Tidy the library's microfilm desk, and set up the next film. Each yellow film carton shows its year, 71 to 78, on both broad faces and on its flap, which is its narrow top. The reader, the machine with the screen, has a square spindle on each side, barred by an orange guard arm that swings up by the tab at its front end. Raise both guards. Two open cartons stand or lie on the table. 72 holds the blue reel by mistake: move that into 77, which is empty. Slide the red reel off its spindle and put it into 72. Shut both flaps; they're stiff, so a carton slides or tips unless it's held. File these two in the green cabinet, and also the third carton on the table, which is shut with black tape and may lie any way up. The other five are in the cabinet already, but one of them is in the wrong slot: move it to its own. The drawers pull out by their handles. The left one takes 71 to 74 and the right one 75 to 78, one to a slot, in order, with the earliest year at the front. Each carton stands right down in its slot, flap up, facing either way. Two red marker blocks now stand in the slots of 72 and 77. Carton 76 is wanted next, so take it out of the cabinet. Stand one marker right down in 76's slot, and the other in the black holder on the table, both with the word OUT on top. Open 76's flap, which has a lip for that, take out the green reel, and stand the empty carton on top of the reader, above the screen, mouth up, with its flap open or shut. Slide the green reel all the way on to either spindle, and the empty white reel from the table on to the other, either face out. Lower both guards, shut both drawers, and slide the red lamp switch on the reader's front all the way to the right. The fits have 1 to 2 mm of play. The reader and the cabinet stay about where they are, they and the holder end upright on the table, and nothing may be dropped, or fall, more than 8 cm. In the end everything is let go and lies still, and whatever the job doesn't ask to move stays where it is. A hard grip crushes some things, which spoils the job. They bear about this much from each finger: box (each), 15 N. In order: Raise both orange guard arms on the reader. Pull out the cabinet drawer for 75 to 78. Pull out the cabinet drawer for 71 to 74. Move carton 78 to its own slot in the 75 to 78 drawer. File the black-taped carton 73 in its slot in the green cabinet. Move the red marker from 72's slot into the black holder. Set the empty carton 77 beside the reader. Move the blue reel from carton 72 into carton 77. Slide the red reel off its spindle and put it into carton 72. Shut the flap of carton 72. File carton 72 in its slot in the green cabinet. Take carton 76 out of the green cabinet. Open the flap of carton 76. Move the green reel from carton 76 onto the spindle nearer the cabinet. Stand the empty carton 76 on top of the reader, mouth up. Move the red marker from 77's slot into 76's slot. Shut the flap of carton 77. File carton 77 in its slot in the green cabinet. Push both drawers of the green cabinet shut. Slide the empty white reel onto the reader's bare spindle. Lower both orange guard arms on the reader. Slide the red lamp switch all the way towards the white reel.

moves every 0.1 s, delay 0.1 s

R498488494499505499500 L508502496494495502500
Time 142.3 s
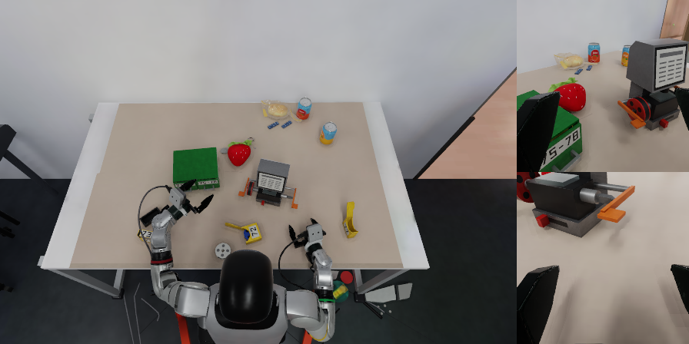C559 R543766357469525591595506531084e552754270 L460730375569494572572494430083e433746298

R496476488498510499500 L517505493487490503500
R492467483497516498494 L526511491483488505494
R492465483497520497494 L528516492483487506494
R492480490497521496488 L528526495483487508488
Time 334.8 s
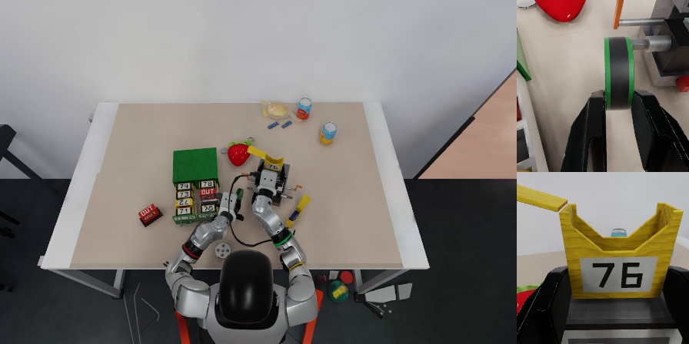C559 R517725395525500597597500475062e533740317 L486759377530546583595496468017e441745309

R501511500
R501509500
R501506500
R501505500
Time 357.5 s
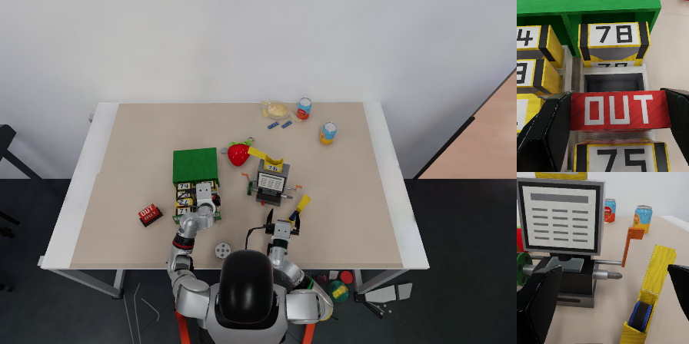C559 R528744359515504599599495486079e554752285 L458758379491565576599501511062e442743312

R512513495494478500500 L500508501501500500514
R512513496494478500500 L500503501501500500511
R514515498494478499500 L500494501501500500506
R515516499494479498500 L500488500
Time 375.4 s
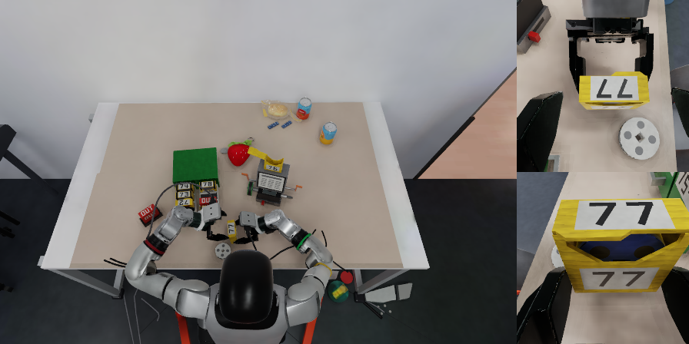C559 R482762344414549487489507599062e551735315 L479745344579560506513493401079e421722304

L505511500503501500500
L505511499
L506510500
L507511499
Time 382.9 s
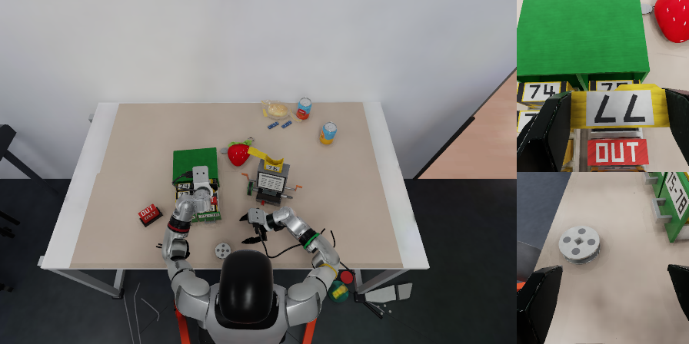C559 R489759345414549487489506599079e556733314 L457743387490564577599502511062e440730321

L503499500
L503499500
hold
hold
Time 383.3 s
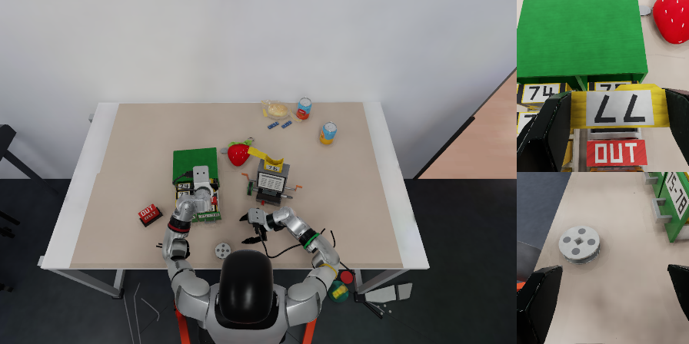C559 R489759345414549487489506599079e556733314 L457742387491563577599502511062e440730321

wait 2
L500507500499500500500
L500514500497500500500
L499519500496500499500
L497519500495499499500
L497517500496499499500
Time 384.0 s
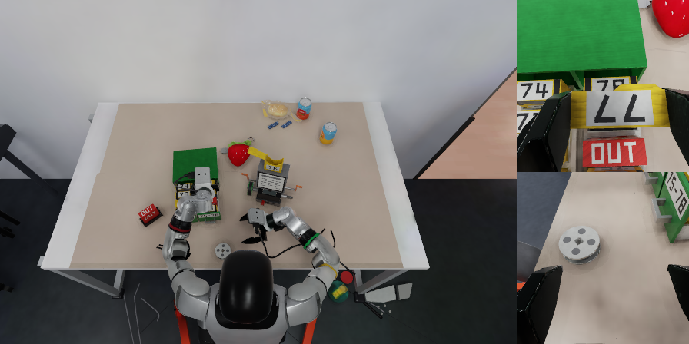C559 R489759345414549487489506599079e556733314 L458746387491565575600502510062e440731320

L498511500497499500500
L498510499
L498511500497499500500
L498511500497499499500
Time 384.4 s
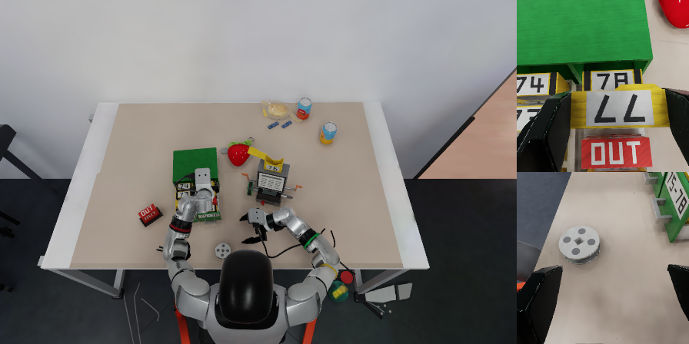C559 R489759345414549487489506599079e556733314 L457749387491567573599502510062e441731320

L498512500496499499500
L498509500
L499506500
L499503500
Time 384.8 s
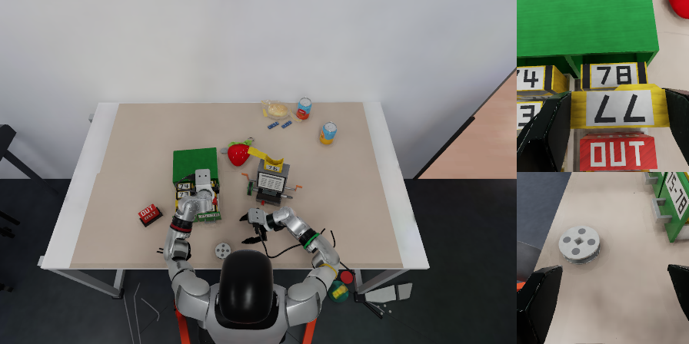C559 R489759345414549487489506599079e556733314 L457752387491570571599502510062e441732320

L499503500
L498502500
L498502500
L499502500
L499502500
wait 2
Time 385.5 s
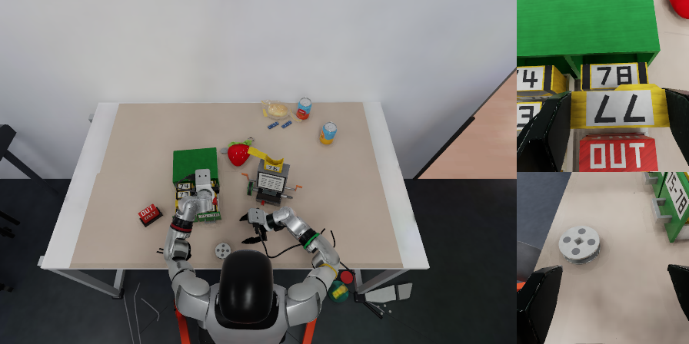C559 R489759345414549487489506599079e556733314 L457752387491570571599502511062e441732320

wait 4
L500502500
L500504500
L500505500
L500504500
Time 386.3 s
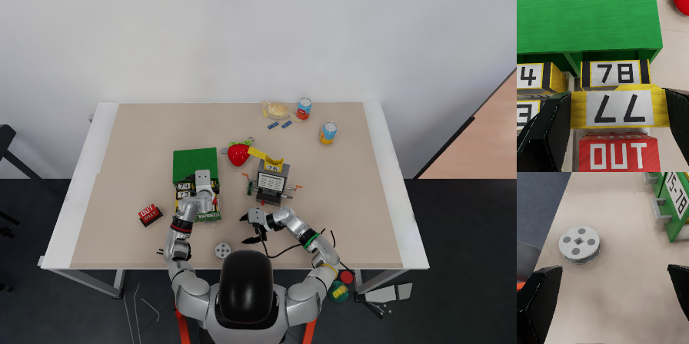C559 R489759345414549487489506599079e556733314 L457754387491570571599502511062e441732320

L500504500
L500503500
L501503500
L500504499
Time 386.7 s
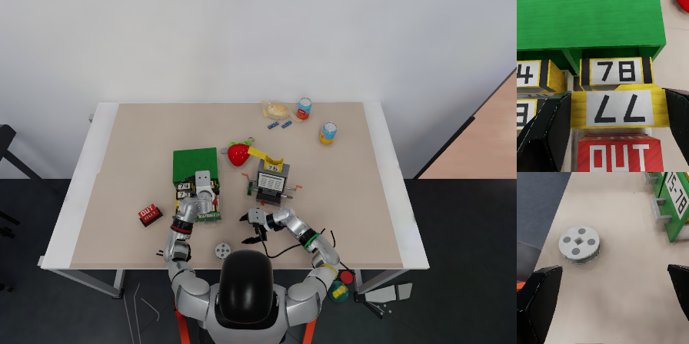C559 R489759345414549487489506599079e556733314 L457755387491570571599501511062e441733319

L500503499
L500502499
L500502499
L500502499
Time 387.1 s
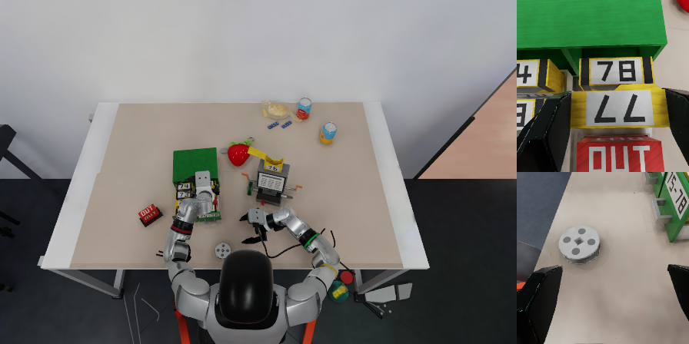C559 R489759345414549487489506599079e556733314 L457756387491570571599501511062e441733319

L500502499
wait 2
L500506499499501500500
L500511499
L500513500
